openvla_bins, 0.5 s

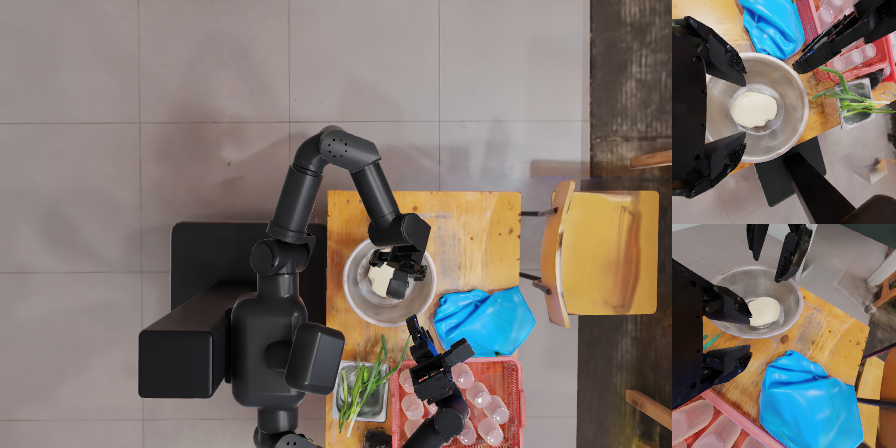R 238 289 1858, -4 -49 87, 55 71 43, 39. L 164 139 1842, -12 34 93, -95 -32 -1, 82. Camera 1996, 0 2 -100

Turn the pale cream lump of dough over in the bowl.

128 129 126 128 128 128 124 128 128 128 128 128 128 255
